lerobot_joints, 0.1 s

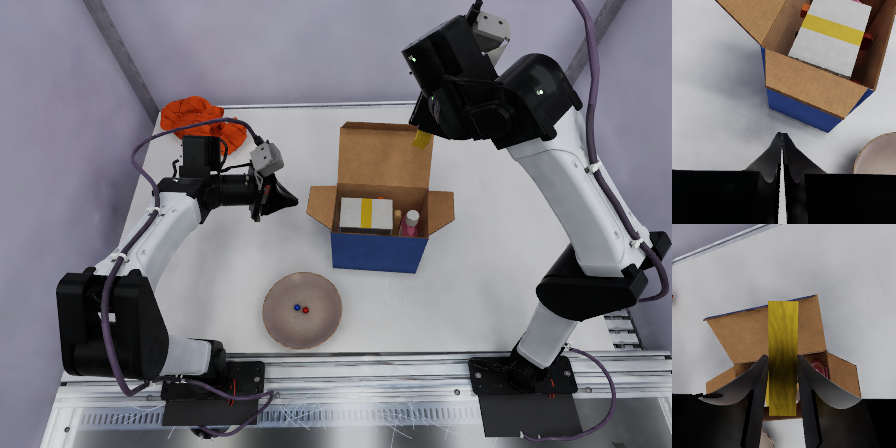R joints 45 102 138 -83 41 49, 333 -101 390, 82 -9 -56, -25 -95 -21, 22. L joints -5 80 56 -25 61 43, 310 141 186, 25 -90 -36, -96 -28 3, 0. Camera -137 47 855, 50 1 -86, -1 -100 -2
{"right_j1.pos": 44.8, "right_j2.pos": 102.5, "right_j3.pos": 137.7, "right_j4.pos": -82.8, "right_j5.pos": 40.7, "right_j6.pos": 49.0, "right_grip.pos": 26, "left_j1.pos": -4.7, "left_j2.pos": 80.3, "left_j3.pos": 56.1, "left_j4.pos": -25.0, "left_j5.pos": 60.8, "left_j6.pos": 43.1, "left_grip.pos": 0}

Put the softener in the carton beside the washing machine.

{"right_j1.pos": 49.1, "right_j2.pos": 108.1, "right_j3.pos": 140.9, "right_j4.pos": -85.4, "right_j5.pos": 37.3, "right_j6.pos": 49.0, "right_grip.pos": 0, "left_j1.pos": -4.8, "left_j2.pos": 80.4, "left_j3.pos": 56.6, "left_j4.pos": -24.6, "left_j5.pos": 61.1, "left_j6.pos": 43.8, "left_grip.pos": 0}
